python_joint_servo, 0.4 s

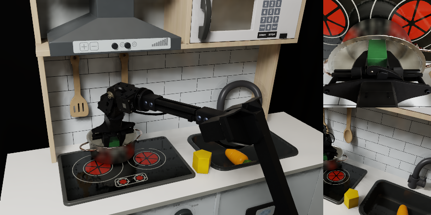R joints 26 29 -25 -10 66 27, 432 180 99, 37 1 -93, -2 100 0, 25. Camera -190 334 467, 84 -38 -39, -40 -92 3
arm.servo_j([0.449, 0.509, -0.439, -0.167, 1.158, 0.471])
arm.gripper.move(0.025)

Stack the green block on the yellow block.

arm.servo_j([0.458, 0.427, -0.377, -0.200, 1.071, 0.490])
arm.gripper.move(0.000)
